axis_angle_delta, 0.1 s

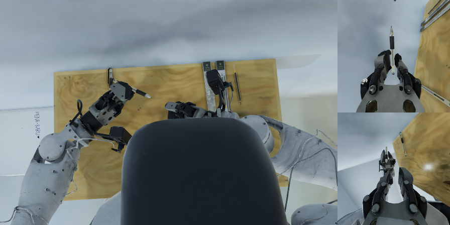R 310 -3 176, 43 77 -47, -29 -37 -88, 21. L 371 106 150, 61 -79 5, -25 -26 -93, 9. Camera 132 13 1259, 15 -1 -99, -7 -100 0

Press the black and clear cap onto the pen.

right position: -0.3 -1.2 -1.9; rotation: -0.57 -0.53 0.63 20.0; gripper: 2.2
left position: 0.0 0.0 0.0; gripper: 0.0
